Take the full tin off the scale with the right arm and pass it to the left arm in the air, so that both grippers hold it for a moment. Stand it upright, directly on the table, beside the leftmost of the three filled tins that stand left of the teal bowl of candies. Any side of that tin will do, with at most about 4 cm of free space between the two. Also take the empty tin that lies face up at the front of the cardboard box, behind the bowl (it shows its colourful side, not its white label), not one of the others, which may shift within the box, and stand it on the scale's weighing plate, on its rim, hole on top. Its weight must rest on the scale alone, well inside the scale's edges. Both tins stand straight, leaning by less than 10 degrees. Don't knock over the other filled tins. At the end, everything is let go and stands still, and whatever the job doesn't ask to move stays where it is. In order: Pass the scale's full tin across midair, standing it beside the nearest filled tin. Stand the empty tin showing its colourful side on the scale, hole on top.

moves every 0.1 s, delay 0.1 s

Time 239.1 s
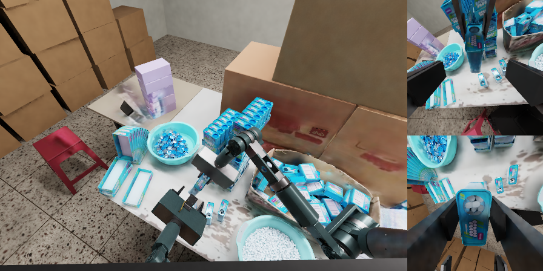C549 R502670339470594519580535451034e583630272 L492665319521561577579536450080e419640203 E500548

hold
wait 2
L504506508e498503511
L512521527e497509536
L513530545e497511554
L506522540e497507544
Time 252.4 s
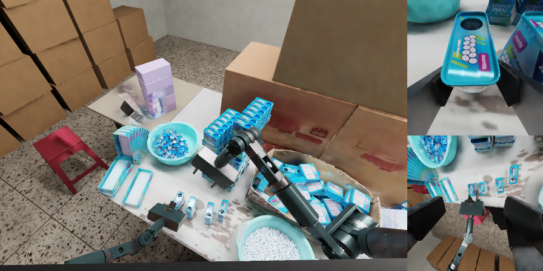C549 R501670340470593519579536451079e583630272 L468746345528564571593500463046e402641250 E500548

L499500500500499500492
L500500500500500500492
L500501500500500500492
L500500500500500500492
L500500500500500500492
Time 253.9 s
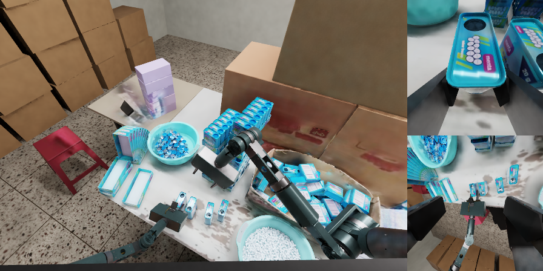C549 R501670340470593519579536451079e583630272 L471744344528564571593501463034e403642248 E500548

L500506500
L500504501500500500514
L501501501500500500513
hold
hold
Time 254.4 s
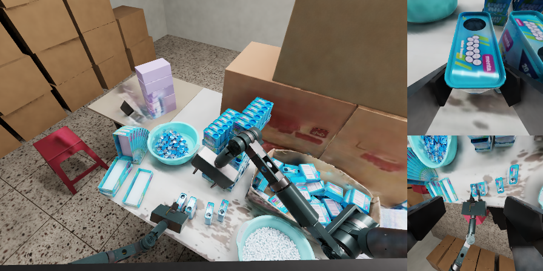C549 R501670340470593519579536451079e583630272 L471746343528564571593500464047e404641248 E500548

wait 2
L498496496
L496492492
L495492489
L494493488
L496492489
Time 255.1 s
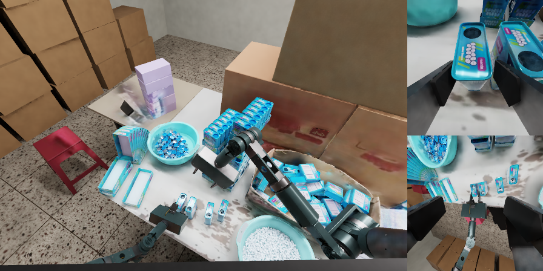C549 R501670340470593519579536451079e583630272 L471742341528564572593500463047e402643243 E500548

L496492489
L496493490
L496493491
L496491491
L497490491
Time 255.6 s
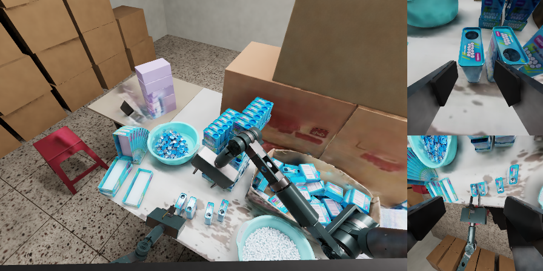C549 R501670340470593519579536451079e583630272 L470738336528564571593500463047e398643234 E500548

L496489491
L497489492
L497490491
L498494493e490499497
L499498497e494499501
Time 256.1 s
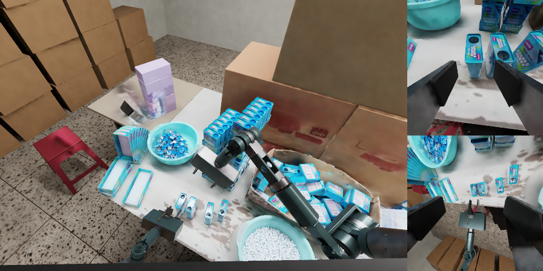C549 R501670340470593519579536451079e583630272 L467732332528564571593500463047e394643228 E500548

hold
hold
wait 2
R500500500507478496500
R500500500514456491500
R502501500516451489500
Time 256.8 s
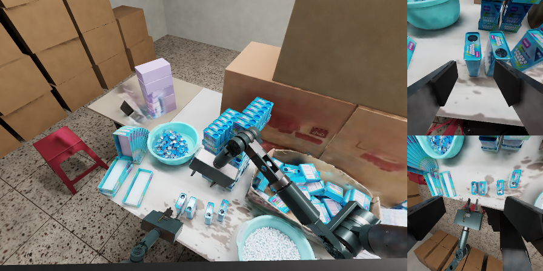C549 R500669339469593518590535474079e585629275 L468732330528565571593500463047e392643228 E500548

R502500501517450489500
R503500502517450489500
R502500502517451489500
R502501502517451489500
R502500501516450489500
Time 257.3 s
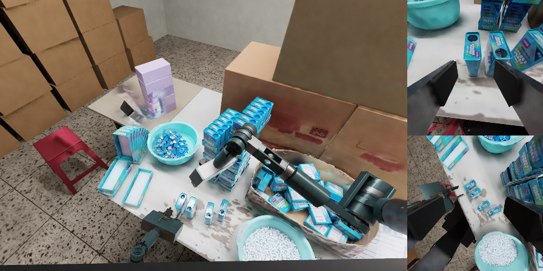C549 R500669339469593519572510568079e597621288 L468732330528565571593500463047e392643228 E500548

R502500502516450489500
R502500502517451489500
R502500501517451489500
R502500501516450489500
R502500502516451489500
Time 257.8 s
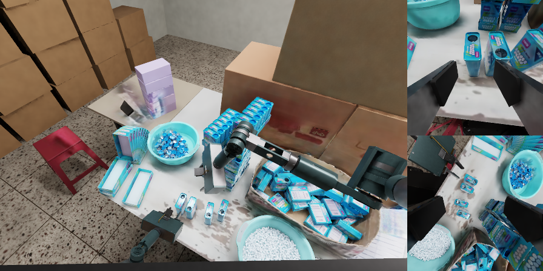C549 R500669338469593518483475595079e603611298 L468732330528565571593500463047e392643228 E500548

R501500502516451490500
R501500501509473494500
R502500502502495498500
hold
hold
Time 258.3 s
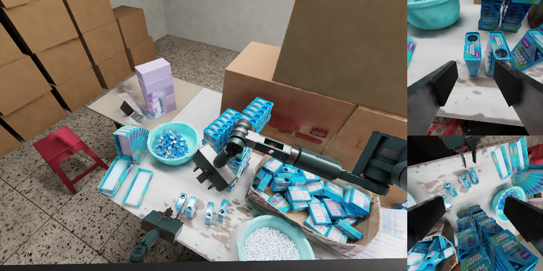C549 R500669339469593519435465568079e606605303 L468732330528565571593500463047e392643228 E500548

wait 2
R511509504500501499500e507502498
R543531515498503496500e525506492
R587557525496505492500e546509485
R626576526494507489500e562509476
R654581517493508487500e569505469
